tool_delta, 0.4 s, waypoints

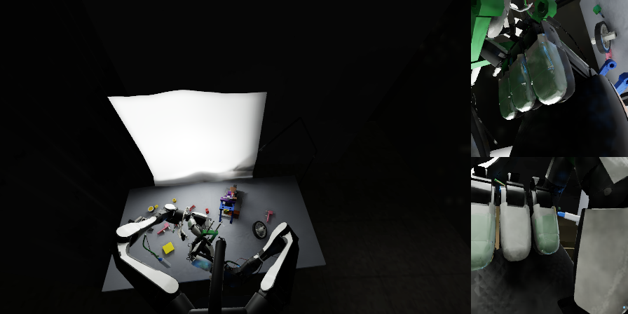R -163 976 269, -46 60 65, 85 50 15, 9, tips 44 87 62, 47 56 69, 19 76 -1, 32 72 -13, 47 73 -29. L -150 949 284, 46 -61 -65, 86 49 14, 9, tips 16 -88 63, 20 -55 69, 9 -76 -4, 27 -74 -14, 44 -77 -30. Camera 1200, 1 78 63, 100 -1 0

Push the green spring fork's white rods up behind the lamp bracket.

R500500500501500499491t500500500 L500500500500500500514t500496501i500502501
